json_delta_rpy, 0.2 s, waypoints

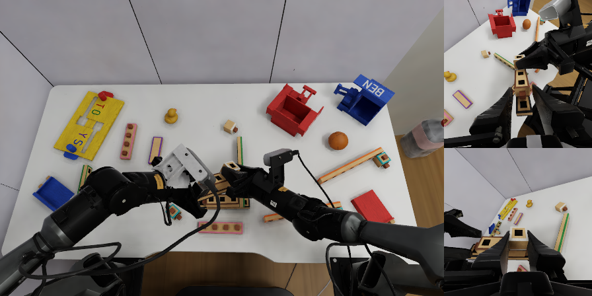R 239 9 198, 59 71 -37, 41 -66 -63, 31. L 193 81 244, 28 -53 -80, -75 -65 17, 39. Camera 12 8 854, 40 3 -92, 0 -100 -4

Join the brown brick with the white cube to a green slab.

{"right": {"position": {"x": 2.1, "y": 1.8, "z": 3.7}, "rotation": {"roll": 0.4, "pitch": -0.9, "yaw": 0.2}, "grip": 0.00}, "left": {"position": {"x": 1.5, "y": -3.1, "z": -7.7}, "rotation": {"roll": -0.8, "pitch": 0.4, "yaw": 0.1}}}
